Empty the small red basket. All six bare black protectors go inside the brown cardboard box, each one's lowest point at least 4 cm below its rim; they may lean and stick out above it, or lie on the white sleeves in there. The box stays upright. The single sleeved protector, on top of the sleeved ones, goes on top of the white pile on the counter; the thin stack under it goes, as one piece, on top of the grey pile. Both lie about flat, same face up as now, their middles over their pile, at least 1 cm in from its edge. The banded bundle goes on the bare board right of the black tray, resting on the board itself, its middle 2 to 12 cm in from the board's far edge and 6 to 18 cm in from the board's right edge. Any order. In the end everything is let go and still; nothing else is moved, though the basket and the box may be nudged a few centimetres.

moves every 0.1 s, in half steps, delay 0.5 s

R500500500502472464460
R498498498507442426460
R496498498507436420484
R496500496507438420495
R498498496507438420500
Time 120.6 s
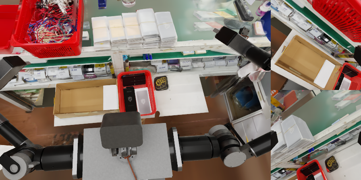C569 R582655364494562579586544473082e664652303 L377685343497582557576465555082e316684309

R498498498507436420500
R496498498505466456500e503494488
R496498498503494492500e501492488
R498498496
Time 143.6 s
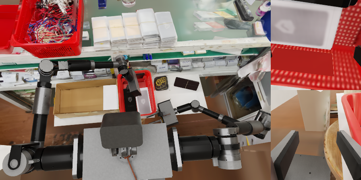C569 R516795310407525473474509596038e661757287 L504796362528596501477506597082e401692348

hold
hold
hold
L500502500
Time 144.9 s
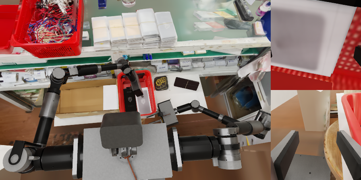C569 R516795310407525473474509596038e661757287 L507812365529596493477514596082e406708348

L500504500
L500506500
L500504500
L500504500
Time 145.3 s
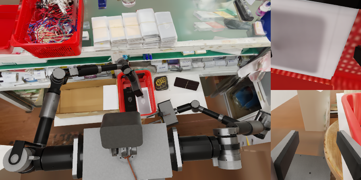C569 R516795310407525473474509596038e661757287 L507813365529595493477514596082e406709348

L500500500
L500500500
L500500500
L498498500
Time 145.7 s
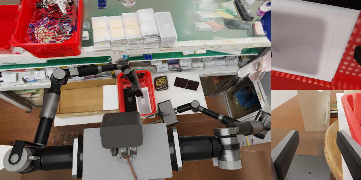C569 R516795310407525473474509596038e661757287 L507814364529595492477515596082e406709348

hold
L500500496e500498500
L503500488e500496500
L501500486e500496500
L500500494e500498500
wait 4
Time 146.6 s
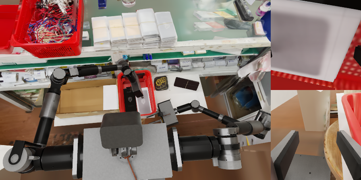C569 R516795310407525473474509596038e661757287 L508814363529596493478514596082e406709348

L500500498
L500502496
L500500496
L500500494
L500500494
L500500494
L500500494
L500500496
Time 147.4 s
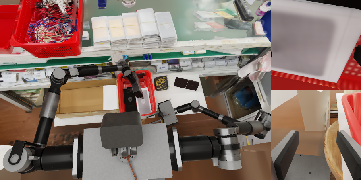C569 R516795310407525473474509596038e661757287 L508814363529595493477514596082e406709348

hold
L500500496
L502500494
L500500494
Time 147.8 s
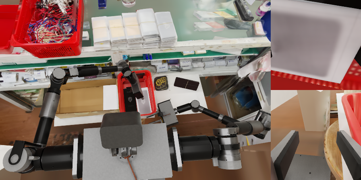C569 R516795310407525473474509596038e661757287 L508814361529596493477514596082e406708348

L500500494
L500500496e496510500
L500500494e496512500
L503500492
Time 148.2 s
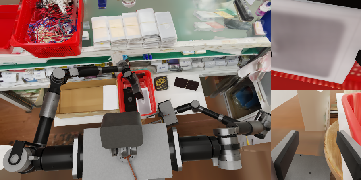C569 R516795310407525473474509596038e661757287 L508814361529595493477514596082e406708348

L502500494
L500500496
L500500496
L502500494
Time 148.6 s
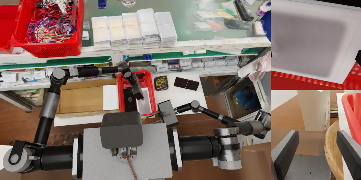C569 R516795310407525473474509596038e661757287 L508814360529596494477513597082e406709348

L502500494
L501500492
L500500500
L500500500
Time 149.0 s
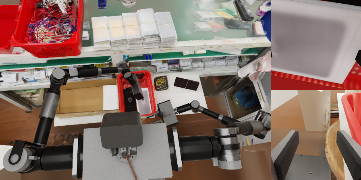C569 R516795309407525472474510596038e661757287 L508814360529595494477513596082e405709348

L500500496
hold
L503498490496500500500
L503496484492500499500
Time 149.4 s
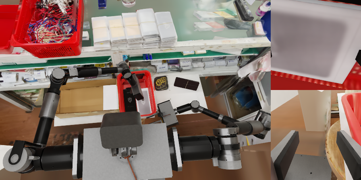C569 R516795309407524472474510596038e661757287 L508814360529595494477513596082e405709348

L503496490
L502494494
L502486494
L502480494496500498500
L503470492
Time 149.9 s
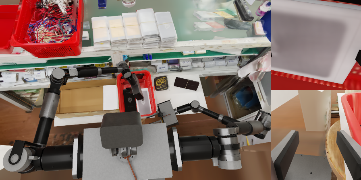C569 R516795309407524472474510596037e661757287 L508814359529595492477515596083e405709348

L503460492494500500500
L503450488
L503444484
L503436478
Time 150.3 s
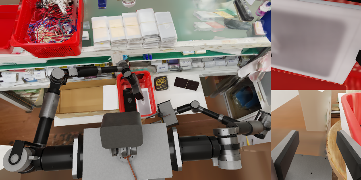C569 R516795309407524472474510596037e661757287 L508812359529595491477516596083e405709348

L506432472
L507434460510500501500
L509436451522500503500
L508440440526502504500
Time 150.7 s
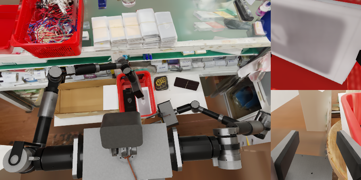C569 R516795309407524472473510596037e661757287 L508803358530595488477519595083e403704348

L508446434528502504500e535408480
L509448424516502503500e531432482
L514446413
L507470448
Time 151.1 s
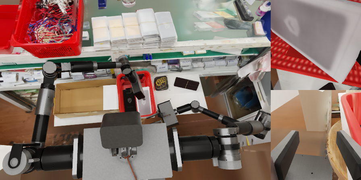C569 R516795309407524472473510596037e661757287 L510788351529595494476513596083e403692348

L501494484
hold
hold
R530462498490506505500
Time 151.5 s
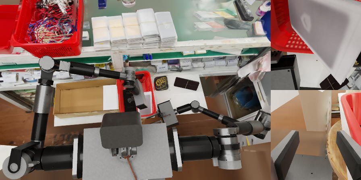C569 R516795309407524472474510596037e661757287 L512776336527596508477499597083e408675345

R560422498477512511500
R542456497486506505500
R512496497
hold
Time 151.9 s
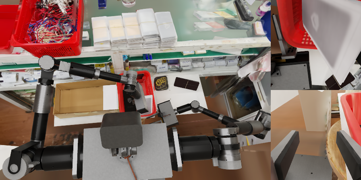C569 R516795309407524472474510596037e662756286 L513774332527596507477499597083e410672344

hold
hold
R505504516496502502500e496506500
R518510559484506505500e488516505
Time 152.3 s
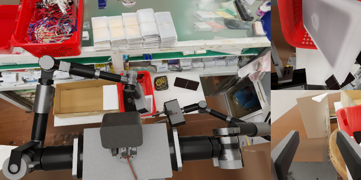C569 R524785310405518475479518596037e668749283 L513774332527596507477499597083e410672344

R537508607471510508500e479526513
R549496632467514514500e475530516
R550488624473516516500e477526516
R537488583483510511500e485518511
R514496533494504504500e494508506
R502500506
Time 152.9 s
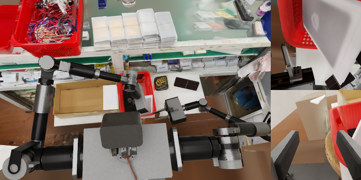C569 R527787318404513477481526595037e667751283 L513774332527596507477499597083e410672344

hold
hold
hold
hold
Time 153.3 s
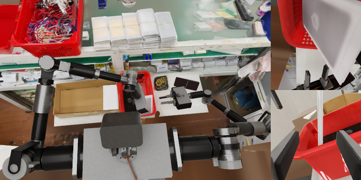C569 R536785340401501484486541590037e663756286 L513774332527596507477499597083e410672344

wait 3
R466504496e484518507
R403506486e455546517
R391500481e449550521
R447496486e473524512
R490496495
hold
hold
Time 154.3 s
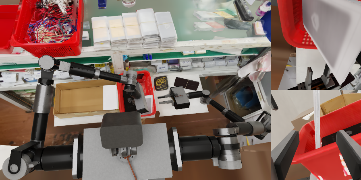C569 R530786340401501485487541590037e661758287 L513774332527596507477499597083e410672344

hold
hold
hold
hold
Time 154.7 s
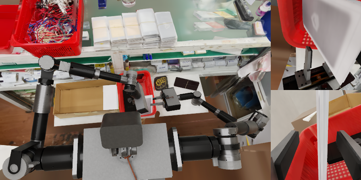C569 R520785337401500484486541590037e655764289 L513774332527596507477499597083e410672344

hold
R500500500500498500462
R500500500500498500462
R500500502500500500489
R500500498500500500493
R500500498500500500493
R500500500500500500493
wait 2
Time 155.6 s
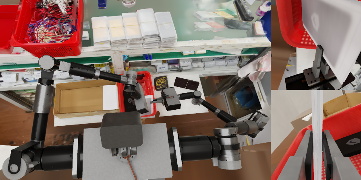C569 R520786338401501484486540590007e655763289 L513774332528596507477499597083e410672344

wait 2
L496482504
L491462509
L459450515499490508500
L429448517499482514500
L423448519499480516500
L423448519499478516500
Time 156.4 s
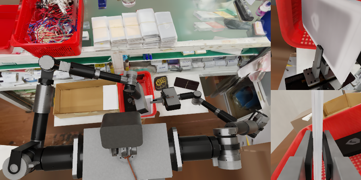C569 R520786338401501484486540590007e655763289 L512773331527596507477500597083e409671344

L425446517499478514500
L423448517499480516500
L423448517499480516500
L423446517499478516500
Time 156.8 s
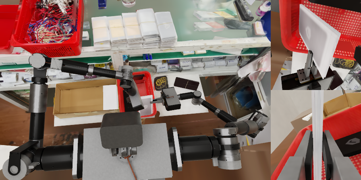C569 R520786338401501484486540590008e655763289 L501764334519598507469499595083e403664342

L457470511499488508500
L494492506
hold
hold
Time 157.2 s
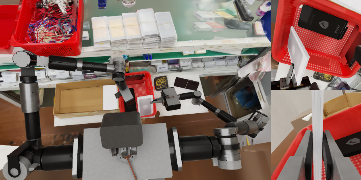C569 R520786338401501484486540590008e655763289 L484753337505600508454495589083e395655339

R497482508
R497464516
R498434536490500499493
R499410552480502497492
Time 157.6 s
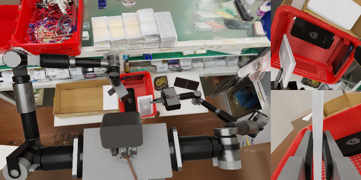C569 R520786338401501484486540590008e655763290 L476747338499600507447493585083e391651337

R498402556480502497493
R498402556480502497492
R517406553474500496492
R537410549468500496492e518458529
R543412549468500494492e518458523
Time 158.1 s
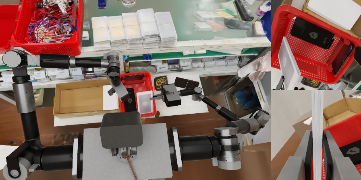C569 R519775343401501484487547587008e656760294 L476747338499600507447493585083e391651337

R541410549468500494492
R541410549468500494492
R541410549468500494492
R541410549466502496492e503470522
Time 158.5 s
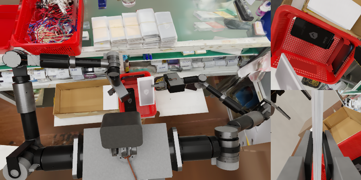C569 R521755355401500486489564576008e659751304 L476747338499600507447493585083e391651337

R541410549466502496492e499478522
R541410549468500496492
R541408549468500494493
R541408549466500494493
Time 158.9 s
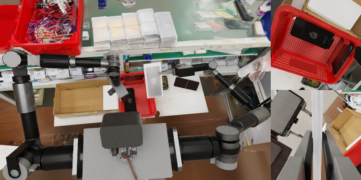C569 R530735365401501485492582556008e663741310 L476747338499600507447493585083e391651337

R541408547466500496493e484480535
R539408547466502496493e478488537
R539408549468502496493
R522446528484500497493
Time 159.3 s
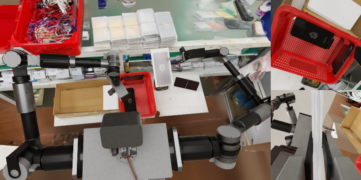C569 R539716376401500485496595532008e663734315 L476747338499600507447493585083e391651337

R504484506
hold
hold
hold
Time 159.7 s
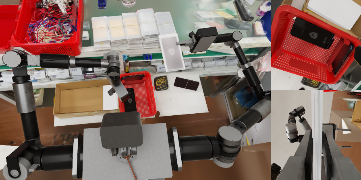C569 R549697386401501486500600504008e661728322 L476747338499600507447493585083e391651337

R502500506e496502504
R504500524502502500493e487502513
R507500547504502502493e478502525
R508498563504502502493e465500538
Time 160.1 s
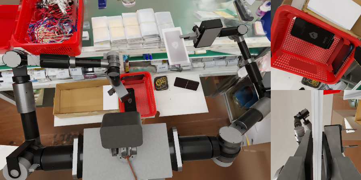C569 R550692388401501486501600500008e659725325 L476747338499600507447493585083e391651337

R507500575504504500493e455500545
R505500580504504502493e447498551
R501502582e440492554
R497506580e434486556
R491508574e432484554
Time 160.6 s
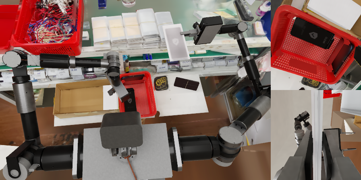C569 R552692395401501487500600502008e656725329 L476747338499600507447493585083e391651337

R486510563498500500493e433482550
R481512551496498500493e435480544
R479512539496496500493e439478538
R480510529496496500493e448478531
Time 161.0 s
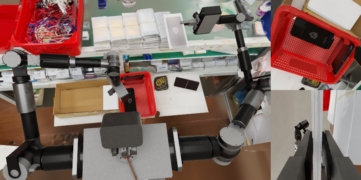C569 R553694413401500489500600503008e644724340 L476747338499600507447493585083e391651337

R483506519e462482522
R487502509498498500493e477490513
R496502502e488494505
hold
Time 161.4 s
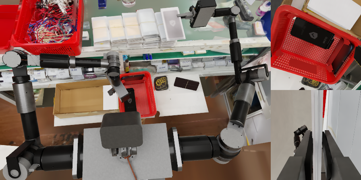C569 R550698426401501488501600501008e631720349 L476747338499600507447493585083e391651337

hold
hold
hold
R500504502e498498502
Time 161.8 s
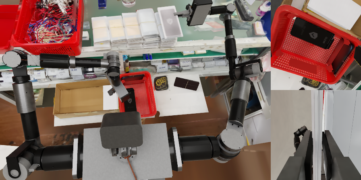C569 R548699429401501486501600499008e624718353 L476747338499600507447493585083e391651337

R502514502e496502502
R504516502e498504500
R502508502e498500500
hold
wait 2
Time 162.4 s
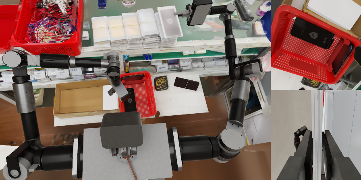C569 R548699429401500486500600499008e623718353 L476747338499600507447493585083e391651337

hold
R498502500
R500504500
R500504500
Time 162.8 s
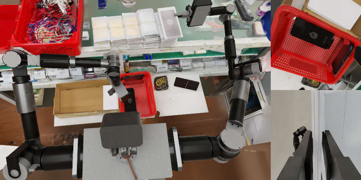C569 R548701429401500486500600499008e623718353 L476747338499600507447493585083e391651337

hold
R500504500
R500506500
R500506500
R500504500
R500504500
R500500500
R500500500
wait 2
R500500500500500500516
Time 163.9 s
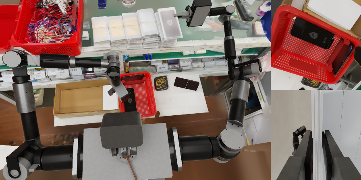C569 R548702429401500486500600500008e623718353 L476747338499600507447493585083e391651337

R502500500500500500516
R510500499500500500507
R516500499
R522500495500500500540
R525500492500500500540
R527500492500500500529
R523484487500500500516
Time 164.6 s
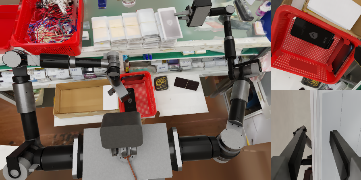C569 R548702429401500486500600500024e623719353 L476747338499600507447493585083e391651337

R521470483
R513434479515496493500
R506402476527490486500
R499392460531490484500
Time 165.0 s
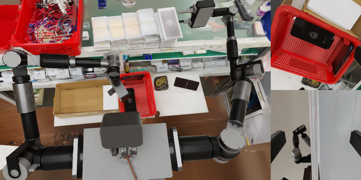C569 R553703428401500486500600500071e626718352 L476747338499600507447493585083e391651337

R494398445533490484500
R500446468519494491500
R502486494
R500502500
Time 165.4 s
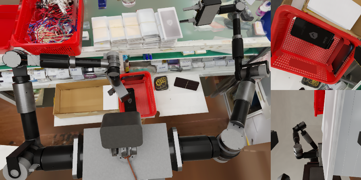C569 R557693424402505483504600506081e630714351 L476747338499600507447493585083e391651337

hold
hold
R496500498504498498500e500498500
R489502487513496493500e502492498
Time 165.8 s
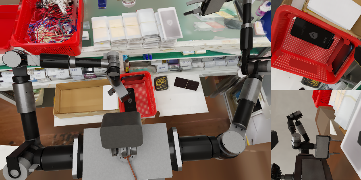C569 R556676416404516479511596524081e630702352 L476747338499600507447493585083e391651337

R478506476527494484500e508488497
R468510466540492477500e512484495
R465514458550488471500e517478491
R467522456560484468500e519472489
R471526456567482464500e519470489
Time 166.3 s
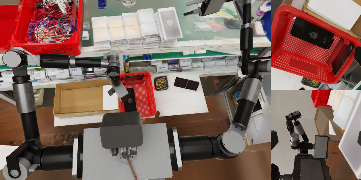C569 R555677416404518479513596526081e631701352 L476747338499600507447493585083e391651337

R477528456571478459500e519468487
R483528461575476457500e519466485
R490526467577474459500e521468483
R498522474575470459500e521468483
